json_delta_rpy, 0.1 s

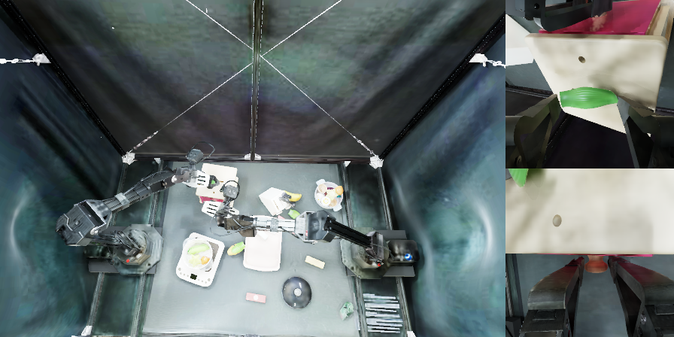R 184 165 59, 56 35 -75, -12 -86 -49, 24. L 258 172 138, 30 -54 -79, 33 83 -45, 58. Camera -203 10 1244, 43 -1 -90, 1 -100 1

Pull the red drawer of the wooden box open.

{"right": {"position": {"x": -12.5, "y": 1.9, "z": 0.4}, "rotation": {"roll": -0.3, "pitch": -0.1, "yaw": 0.0}, "grip": 0.00}, "left": {"position": {"x": -0.2, "y": 0.7, "z": 0.0}, "grip": 0.26}}
